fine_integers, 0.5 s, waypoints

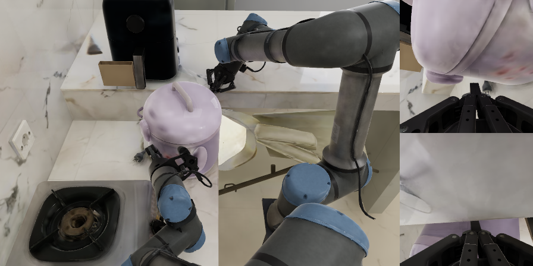R 256 -719 -4, 51 44 -74, -81 53 -24, 0. L 428 -445 -10, 28 -86 -42, -45 27 -85, 1. Camera 279 197 761, 1 -69 -73, -100 -2 0
25626,-71907,-357,-12372,20659,1608,5,42807,-44539,-1027,8553,-24900,16733,79

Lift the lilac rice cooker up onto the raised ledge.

26230,-72096,-557,-12749,20443,1581,44,42211,-44750,-1427,8718,-24947,16909,0
